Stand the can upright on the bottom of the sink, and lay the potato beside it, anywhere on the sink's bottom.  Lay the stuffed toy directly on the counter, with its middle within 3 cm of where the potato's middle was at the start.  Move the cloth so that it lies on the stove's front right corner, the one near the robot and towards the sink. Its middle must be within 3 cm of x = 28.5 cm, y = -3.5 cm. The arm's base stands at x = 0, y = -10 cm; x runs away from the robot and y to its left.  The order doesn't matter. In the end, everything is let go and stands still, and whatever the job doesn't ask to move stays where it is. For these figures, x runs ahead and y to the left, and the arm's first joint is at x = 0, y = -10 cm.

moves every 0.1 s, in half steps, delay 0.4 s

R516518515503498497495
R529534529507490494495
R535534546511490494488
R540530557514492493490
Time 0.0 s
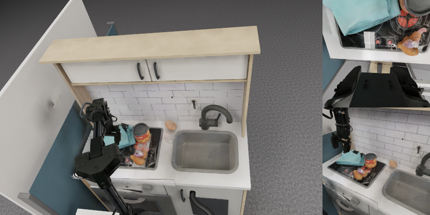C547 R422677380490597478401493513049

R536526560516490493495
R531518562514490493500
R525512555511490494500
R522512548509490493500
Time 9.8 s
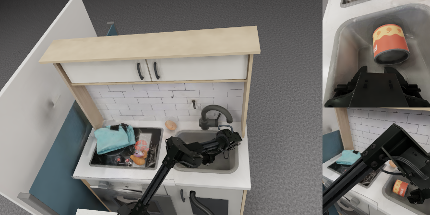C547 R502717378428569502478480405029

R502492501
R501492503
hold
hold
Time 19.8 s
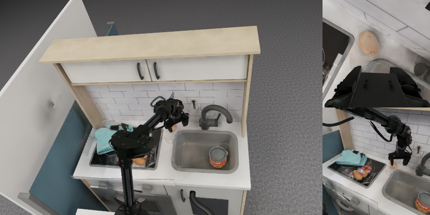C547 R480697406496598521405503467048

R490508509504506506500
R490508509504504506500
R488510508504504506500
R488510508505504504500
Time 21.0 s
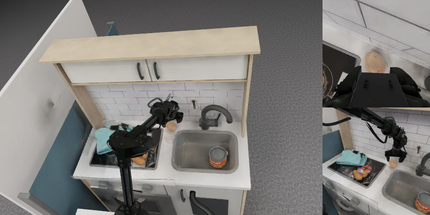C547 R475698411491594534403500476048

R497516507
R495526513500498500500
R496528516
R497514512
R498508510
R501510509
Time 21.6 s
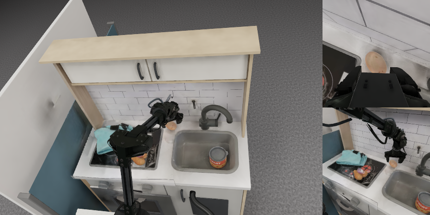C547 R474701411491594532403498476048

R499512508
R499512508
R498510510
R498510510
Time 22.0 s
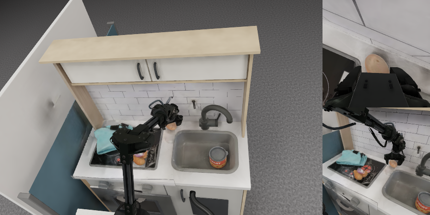C547 R474705413490594532403498476048

R501506509
R500502506503498497460
R502498505503498497460
R501496503503498499461
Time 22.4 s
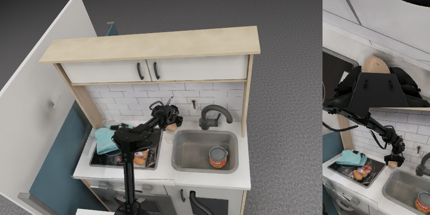C547 R473707413490594532403498476048

R499496502500500500464
R501496503500500500465
R502498501500498500465
R501498503500500500465
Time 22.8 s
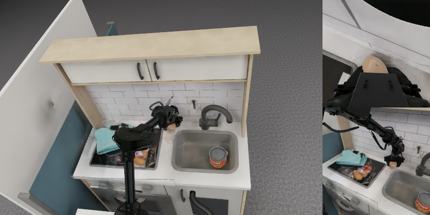C547 R473708414491594533403499476037

R501498503
hold
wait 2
R512478486
R523458470501502498490
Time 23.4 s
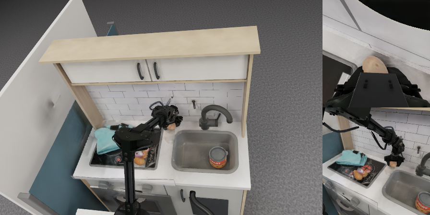C547 R473708415491594533403499476037

R537464457
R544470444502502501490
R559488439
R561498440502508501490
R557504443503506499490
R552518445500506500490
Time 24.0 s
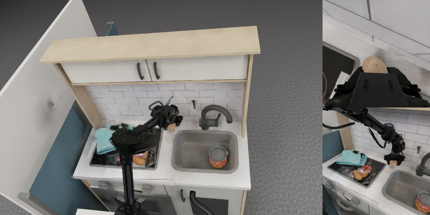C547 R476703409491594534404501472036

R546532449499506502490
R543538451497506501490
R536546458497506501490
R527548470
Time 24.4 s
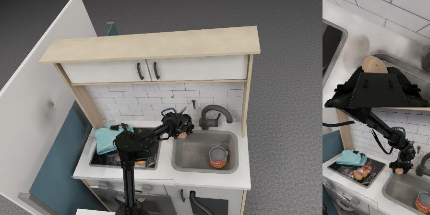C547 R486705398490594532404499473036

R519550475
R514538480
R510532485
R504528489
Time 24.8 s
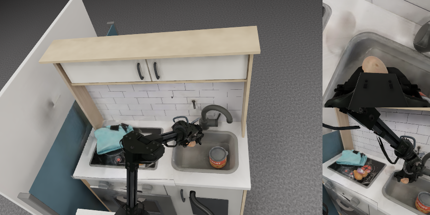C547 R493712391491594534404500474036

R503526493
R503522493
R503518493
R503518493
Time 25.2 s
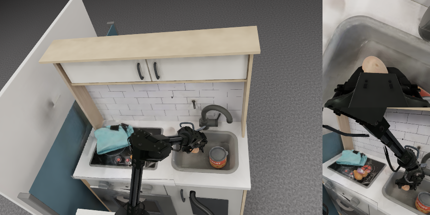C547 R494718390491594534403500474036

R503518493
R505516493
R503510493499502502514
R503506493500502500514
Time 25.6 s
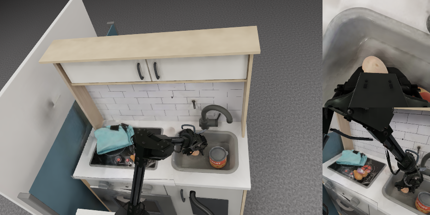C547 R494722389491594534403500474036

R505502493500502500511
R504502495
R505502493
R504502495
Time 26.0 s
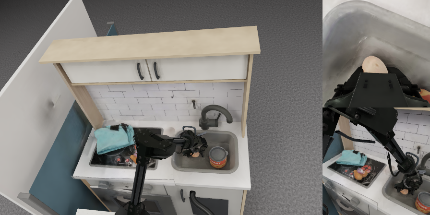C547 R494723389490594533403499474047

R502502494
hold
hold
hold
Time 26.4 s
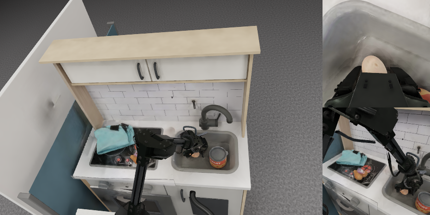C547 R495723389491594534403500475048

hold
R500474494
R503448486
R497428480498512499500
R491408479501522498500
R464410483500524500496
R439420486497528501500
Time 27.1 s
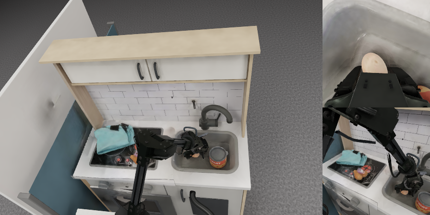C547 R494722387490594532403498475048

R428440493499526502495
R420456500500520500500
R430466502501516498500
R430468502500516500500
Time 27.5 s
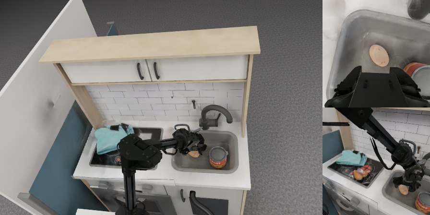C547 R490707381496595531400496500046

R426470501499520502500
R427474499499518502500
R425474498499516502500
R425474498499518502500
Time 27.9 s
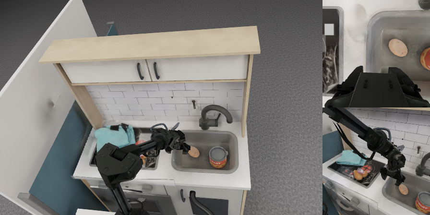C547 R476701380498596528402493519043

R424476496497516503500
R430478498497512501500
R441480502500510500500
R452482502502508501500
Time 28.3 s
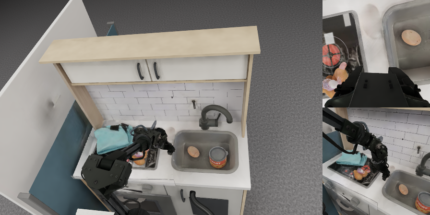C547 R463697380502596527408491537043

R461484502502506501500
R471486502502504501500
R478494502500502500500
R483500504500504500500
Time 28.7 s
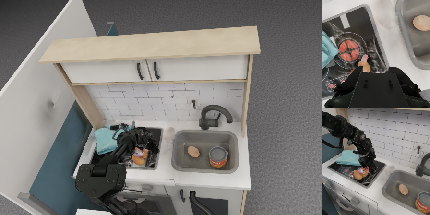C547 R452694379503597524413490548043

R485504505
R486506503500502500500
R485504505500504500500
R483506504500504500500
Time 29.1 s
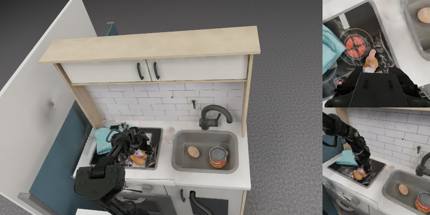C547 R448694379503597524415490552043

R488506502
R493502501
R496498505
R496496505
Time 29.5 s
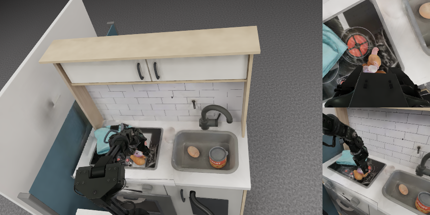C547 R446695379503598522418490556043

R497498503
R497498503
R497498503
hold
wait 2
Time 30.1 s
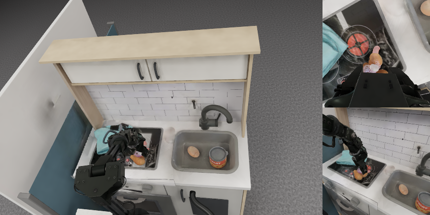C547 R445695379503598522417490555043

hold
R505520504498500499500
R509536506
R510540502
R509526499
R506522496
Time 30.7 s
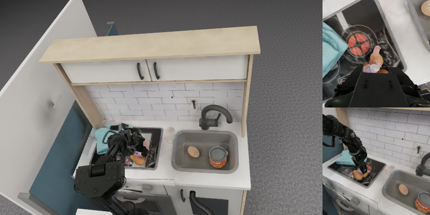C547 R445696380503597523417490555043

R503522499
R503522497496500500500
R504520495
R503518497
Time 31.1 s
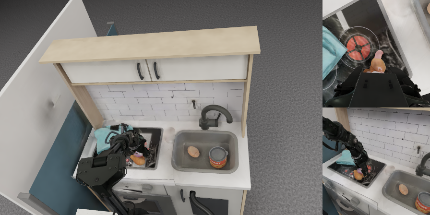C547 R445701382503597524417490555043

R503518499
R503518497
R504514495
R504508495497502501460
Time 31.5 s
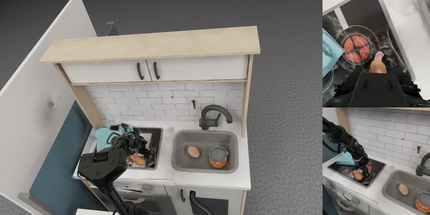C547 R445705382503597523417490554043

R503504497498502499460
R504504495498500499473
R504504495497500501480
R503502497497502501480
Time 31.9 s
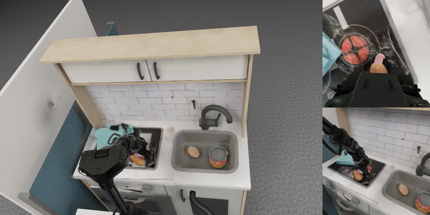C547 R445707382503597522417490554028

R503502497498500499480
R501502496
hold
hold
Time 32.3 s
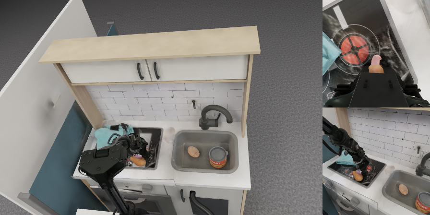C547 R445707382504597522416491554022

hold
R504478501502502501490
R504454506504502501490
R520456521
R531468536
R545478548506502500490
R551486555506502500490
R542492545504504500490
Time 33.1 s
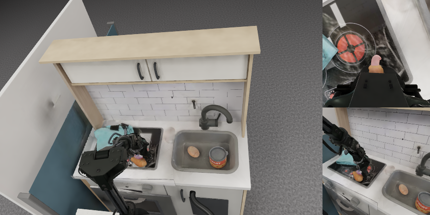C547 R447704382504598520416492554021

R543498543504504501490
R546498551504502501490
R550500552504504500490
R551502550504504500490
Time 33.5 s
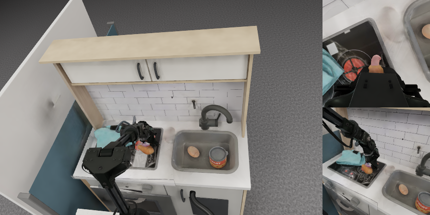C547 R456700392504596526416489554021

R550504552504502500490
R547502549504502501490
R527502528
R521506523504502501490
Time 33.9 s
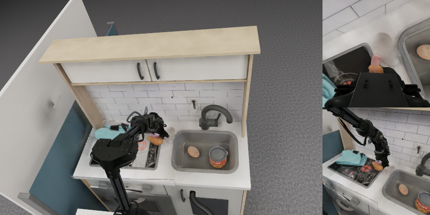C547 R465700402505596529416488553021

R519508527
R523506529
R520506521
R511510515503500499490
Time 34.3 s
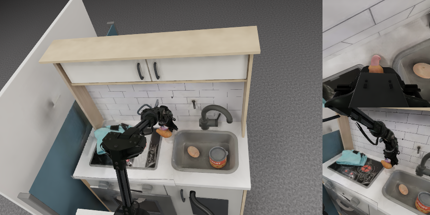C547 R472701409505595531416487553021

R507512509
R503510510
R503508510
R504508512504500500490
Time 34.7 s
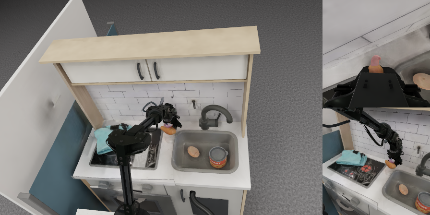C547 R475704412505595531417487554021

R506508513506500500490
R505504509
R503496508504502500519
R501494507503502499519
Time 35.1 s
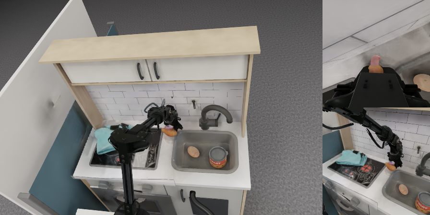C547 R476707412505595530416487553021

R501496507503500499514
R501494507
R500496506
R502494505
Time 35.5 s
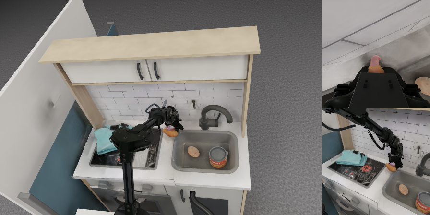C547 R476708413504595531417487553037

R500496504
hold
hold
hold
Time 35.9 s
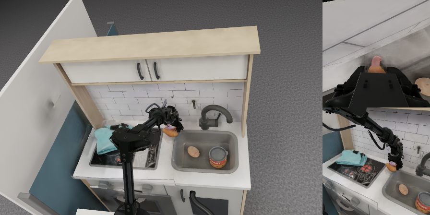C547 R476708413504595531416486553038

hold
R500470500
R503442499501500498500
R489432500500504500500
R475430499499508502500
R452450490495512502500
R438470477492516503500
R447484483495506502500
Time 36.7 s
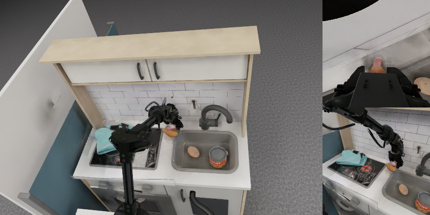C547 R476702414505595531418486555038

R444492480492506503500
R435496474490516504500
R426494470490516504500
R445494482493504501500
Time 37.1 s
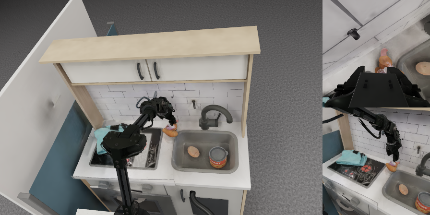C547 R468694412506596529425485564038

R447494481493506501500
R438498473490516503500
R428498469490516503500
R442496477493506501500
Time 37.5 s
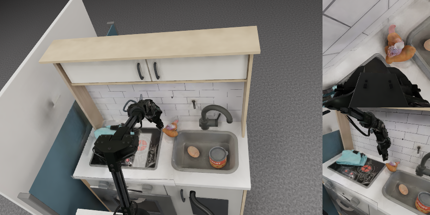C547 R457694409505597523432486572038

R442496477492508503500
R435496474490516504500
R426498468490516503500
R442496477493508501500
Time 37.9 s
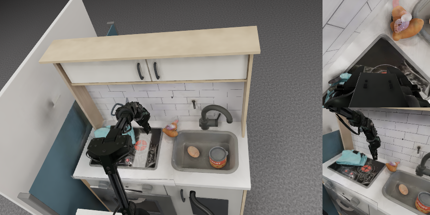C547 R446694405505598518442488581038

R445500476490506503500
R437502475490516504500
R425504472490516504500
R440504478490508503500
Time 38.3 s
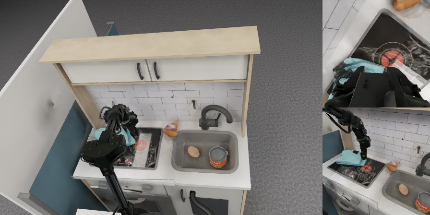C547 R436694402504599512453491588038

R447504481492508503500
R452508481492512503500
R454510480492510503500
R460508482492506503500
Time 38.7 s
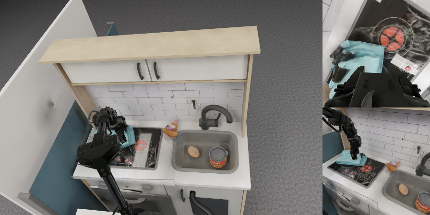C547 R423694398503600507463494593038

R477504487493502501500
R486510488496504500500
R489516489496506500500
R488518491496504500500
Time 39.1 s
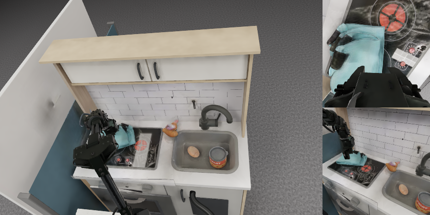C547 R416695395500600504471496596038

R489518489496502500500
R491518490496502500500
R490518492496504500500
R491518490496504500500
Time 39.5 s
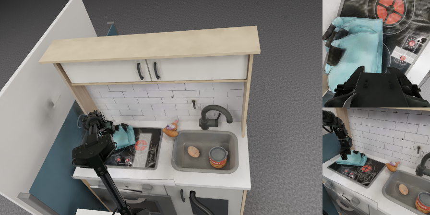C547 R414696395500600502474498597038

R493512491
R495508491
R497506492
R497504492
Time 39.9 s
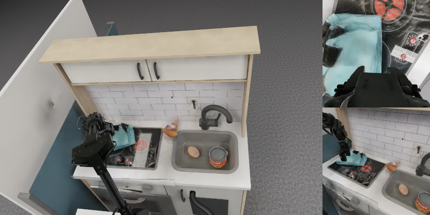C547 R413699394500600501476499597038

R497504492
R497504492
R498504495
hold
hold
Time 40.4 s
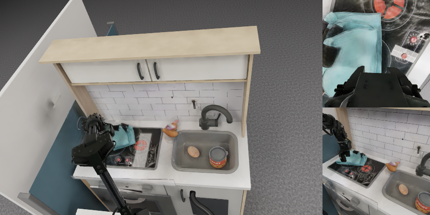C547 R412699394500600500477500597038

hold
R501512498
R501522498
R499526497
R498520499
R500516500
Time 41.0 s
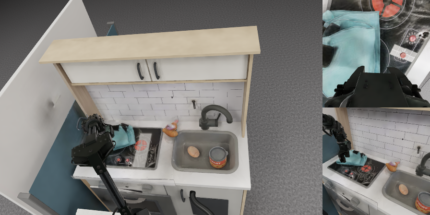C547 R412700393499600500477500597038

R501516498
R501516498
R501520498498498499500
R501518498
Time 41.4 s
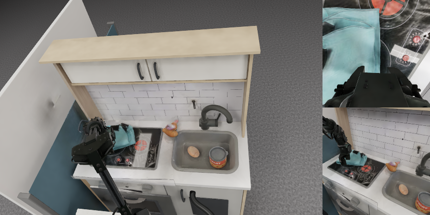C547 R412704393499600500477500597038

R501514496496498499462
R501514496496500499462
R503514493494500498477
R505510493494498498493
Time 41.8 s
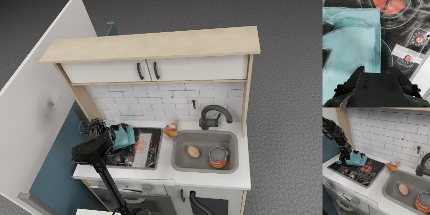C547 R412705394499600502477498597038

R504510495496498499493
R501508496498500499493
R501506496
R501504496
